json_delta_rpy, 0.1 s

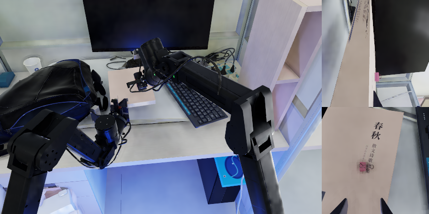R 529 -41 220, 68 24 -70, 33 -94 0, 35. L 514 42 139, 96 -28 2, -2 1 100, 18. Camera -138 -10 735, 72 -9 -69, -12 -99 0

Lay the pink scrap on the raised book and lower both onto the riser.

{"right": {"position": {"x": -12.9, "y": -6.5, "z": 12.9}, "rotation": {"roll": -0.1, "pitch": 0.2, "yaw": 0.0}}, "left": {"grip": 0.00}}
